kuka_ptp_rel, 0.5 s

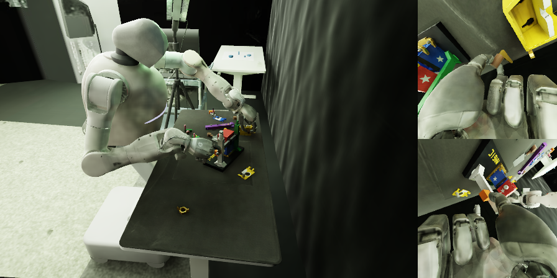R joints -2 -22 81 121 -133 19 -29, 418 -138 135, 36 52 -77, -84 55 -2, 35, tips -54 -73 197, -51 -116 196, -28 -80 96, -7 -84 89, 10 -90 78. L joints 91 -27 -33 52 -78 -4 -1, 613 193 65, 8 -6 -99, 100 -5 8, 16, tips -41 81 192, -40 105 191, -25 77 97, -6 79 93, 13 85 83. Camera 473 -1095 816, -6 84 -53, 100 7 0

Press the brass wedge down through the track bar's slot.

R: GRIP(37.3)
L: PTP_REL {A1 0.12, A2 -3.62, A3 2.05, A4 2.39, A5 27.30, A6 4.14, A7 -7.87}
L: GRIP(0.0)
